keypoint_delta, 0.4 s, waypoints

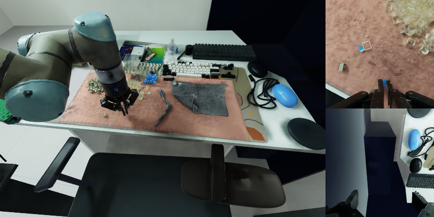R 681 63 375, 2 88 48, -100 0 6, 88. L -158 444 342, 0 100 0, 92 0 39, 8. Camera 482, -3 78 62, 100 3 0

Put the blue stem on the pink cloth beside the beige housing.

L496494500494500498508500502
